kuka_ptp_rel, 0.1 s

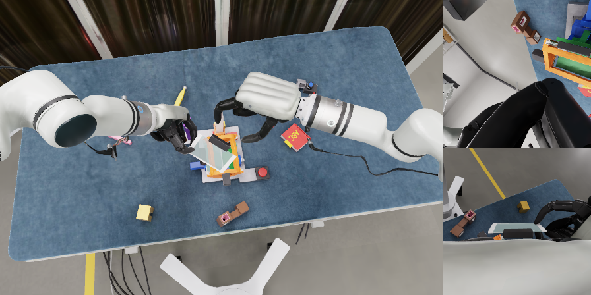R joints 25 -82 66 -95 -14 -26 -85, 373 -45 254, -41 65 -64, 55 73 40, 56, tips -21 89 119, -35 134 137, -30 86 77, -42 86 60, -61 81 54. L joints -88 -56 -15 -91 59 -25 -49, 361 40 196, -60 -59 -54, 78 -28 -56, 2, tips 7 96 102, 31 104 135, 31 83 84, 45 84 67, 61 81 58. Camera 147 10 760, 35 -5 -93, -14 -99 0

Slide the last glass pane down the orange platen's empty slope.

R: GRIP(63.0)
L: PTP_REL {A1 -1.32, A2 0.93, A3 2.73, A4 -2.35, A5 3.44, A6 4.40, A7 -1.47}
L: GRIP(0.0)
